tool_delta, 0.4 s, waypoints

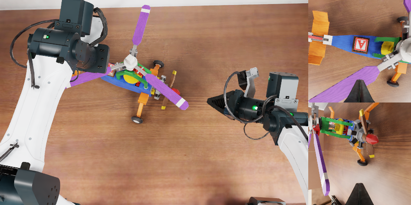R 153 731 282, -77 49 40, 54 84 1, 0. L -156 659 369, 7 91 40, 99 0 -17, 0. Camera 904, -1 93 36, 100 1 0

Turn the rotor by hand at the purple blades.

R500500500500500500500 L508490524501501498500
